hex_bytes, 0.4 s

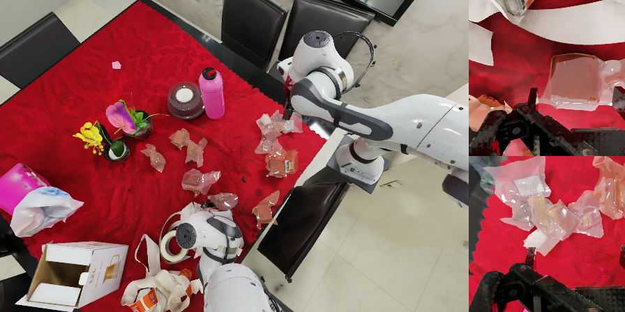R 210 767 458, 0 100 -1, -27 -1 -96, 87. L -46 940 75, 24 93 26, -76 1 65, 79. Camera 1022, 0 95 32, 100 0 0

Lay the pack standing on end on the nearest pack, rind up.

80080080080080080000380380C9558037F7803171
